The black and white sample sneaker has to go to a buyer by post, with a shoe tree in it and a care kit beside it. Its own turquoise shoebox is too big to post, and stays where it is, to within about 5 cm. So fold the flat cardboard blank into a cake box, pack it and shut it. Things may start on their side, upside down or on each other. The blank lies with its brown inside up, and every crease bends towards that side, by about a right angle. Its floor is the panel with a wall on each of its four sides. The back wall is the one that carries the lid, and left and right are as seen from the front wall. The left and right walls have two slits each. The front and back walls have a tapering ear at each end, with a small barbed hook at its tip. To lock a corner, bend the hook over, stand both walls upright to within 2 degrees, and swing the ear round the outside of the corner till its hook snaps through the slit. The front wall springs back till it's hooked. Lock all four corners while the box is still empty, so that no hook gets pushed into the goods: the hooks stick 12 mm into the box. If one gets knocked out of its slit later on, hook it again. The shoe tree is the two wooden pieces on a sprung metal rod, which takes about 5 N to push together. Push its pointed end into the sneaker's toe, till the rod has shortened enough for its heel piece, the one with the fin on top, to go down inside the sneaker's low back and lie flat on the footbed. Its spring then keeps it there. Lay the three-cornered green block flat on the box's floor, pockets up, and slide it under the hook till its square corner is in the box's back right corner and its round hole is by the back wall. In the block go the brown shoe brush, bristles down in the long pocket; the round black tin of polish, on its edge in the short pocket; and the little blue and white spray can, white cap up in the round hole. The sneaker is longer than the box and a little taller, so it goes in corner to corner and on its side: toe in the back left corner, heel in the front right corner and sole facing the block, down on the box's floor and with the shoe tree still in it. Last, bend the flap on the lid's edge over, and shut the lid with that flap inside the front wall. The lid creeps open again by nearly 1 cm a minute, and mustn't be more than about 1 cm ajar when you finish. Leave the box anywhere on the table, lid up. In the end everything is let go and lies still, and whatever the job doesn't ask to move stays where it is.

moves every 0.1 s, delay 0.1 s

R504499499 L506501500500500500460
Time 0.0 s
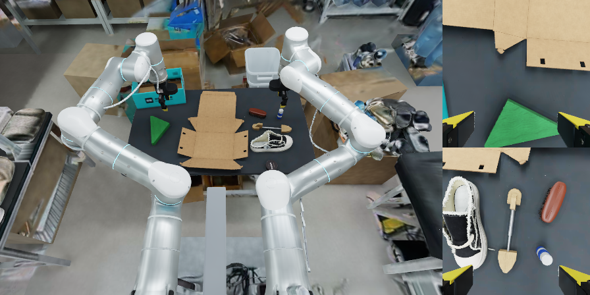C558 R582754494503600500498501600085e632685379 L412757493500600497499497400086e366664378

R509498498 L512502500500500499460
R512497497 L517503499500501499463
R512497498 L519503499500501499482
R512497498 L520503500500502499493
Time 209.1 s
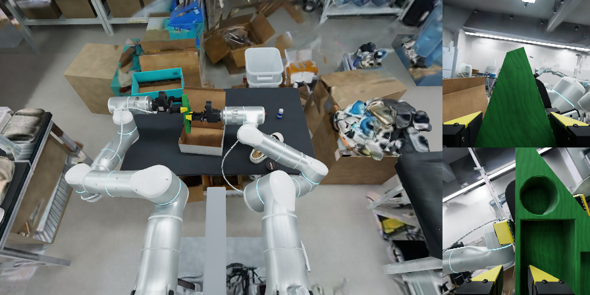C558 R444750464400501501501546589026e607768380 L448740478600500500500488401069e351726353

R497502499500500500474
R498502499500500500474
R499502499500500499488
R499501499
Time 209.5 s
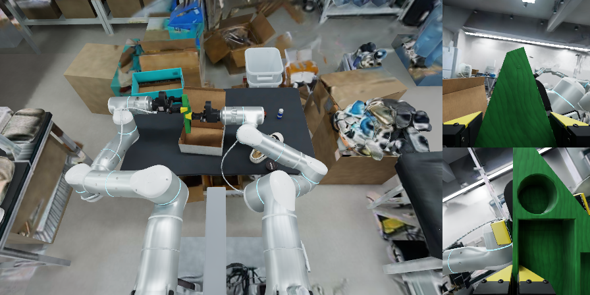C558 R443751464400501501502546589005e607768380 L448740477600500500500488401069e351726353

hold
hold
hold
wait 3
L500500500500500500517
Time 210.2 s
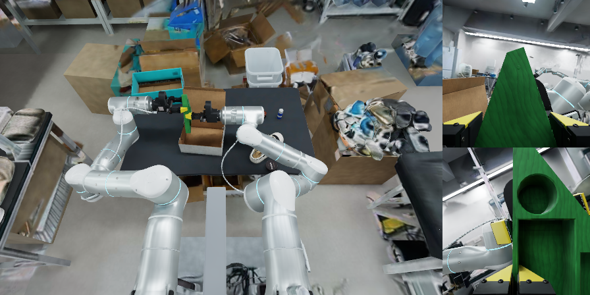C558 R443751465400501502502546589005e607767381 L448740478600500500500488401069e351726353

L500500500500500500517
L500500500500500500514
hold
R501498500
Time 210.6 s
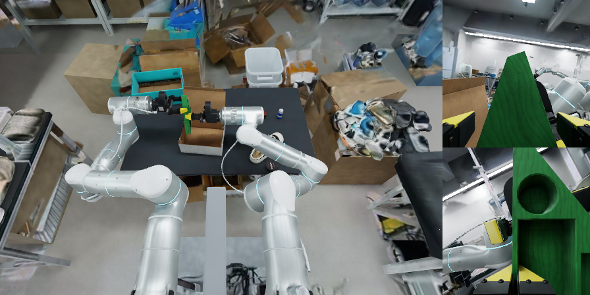C558 R443751464400501501502546589005e607767381 L448740478600500500500488401085e351726353

hold
hold
R501499502 L494500500
L488500500
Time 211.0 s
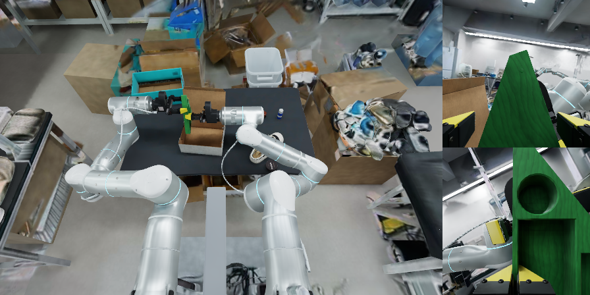C558 R442751464400501501502546589005e607767381 L448740478600500500500488401085e351726353

L483501502
L481501503
L482501502
L484500502
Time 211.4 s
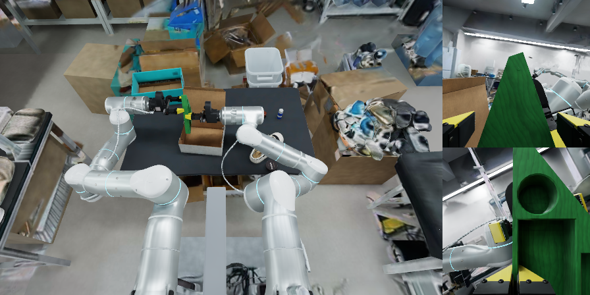C558 R443751464400501501502546589005e607767381 L443740477600500499499488401085e351726353

L486500502
L487500502
L488500501
L488501501
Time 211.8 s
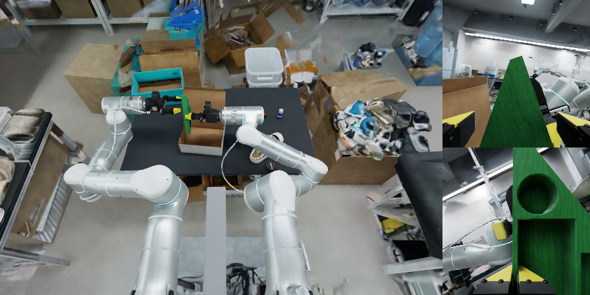C558 R443751464400501501502546589005e607767381 L438739477600500499499488401085e351725353

L489501501
L490500502
L491500501
L492500501
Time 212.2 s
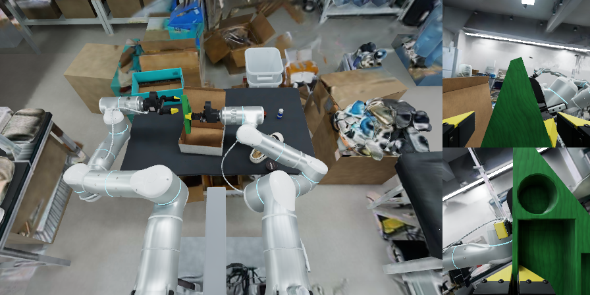C558 R443751464400501501502546589005e607767381 L435740477600500500500488401085e351724352

L493500501
L493500501
L494500501
L495500501
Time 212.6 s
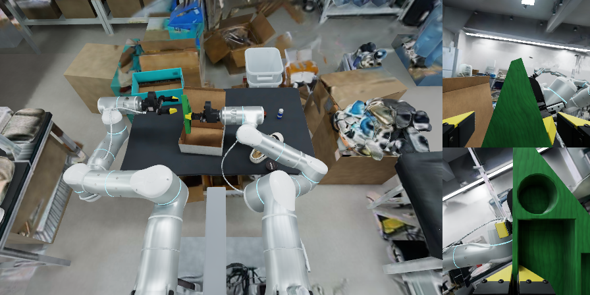C558 R443751464400501501502546589005e607767381 L433740477600500500500488401085e350724352

L495499500
L495499500
L495499501
L495500501
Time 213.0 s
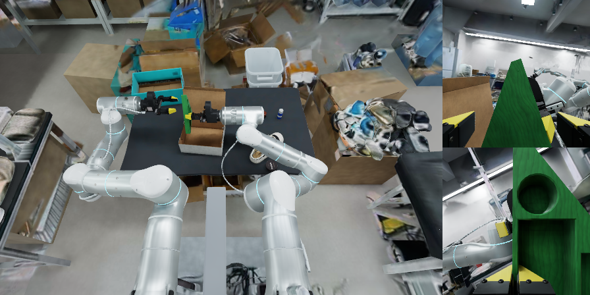C558 R443751464400501501502546589005e607767381 L432740477600500500500488401085e350724352

L495500501
L495500500
L495500501
L495499501
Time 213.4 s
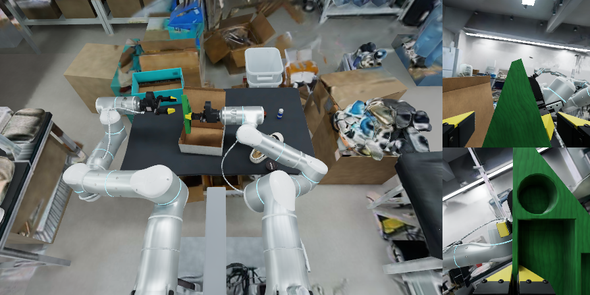C558 R443751464400501501502546589005e607767381 L431740477600500500500488401085e350724352

L495499501
L496499500
L497500500
hold
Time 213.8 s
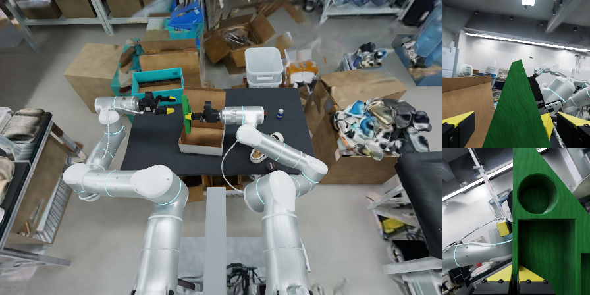C558 R443751464400501501502546589005e607767381 L429740477600500500500488401085e350724352

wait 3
R504506500498500493496 L494501499500500508500
R508511500497500486496 L489503497500500515500
R505505499500500490496 L491500498500500511500
R502502496500499490496 L492500497500500512500
